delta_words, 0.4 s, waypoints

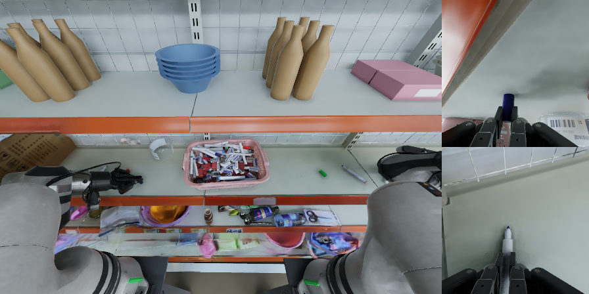R 766 607 443, 26 74 62, 92 0 -38, 13. L -365 592 386, 63 62 47, -59 0 80, 16. Camera 622, 0 71 70, 100 1 0

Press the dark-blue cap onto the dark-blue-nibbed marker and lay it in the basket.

R left 132 up 37 near 50 ccw 25 tipleft 6 close 12 L right 46 up 69 near 26 tipaway 14 cw 15 tipright 6 close 15
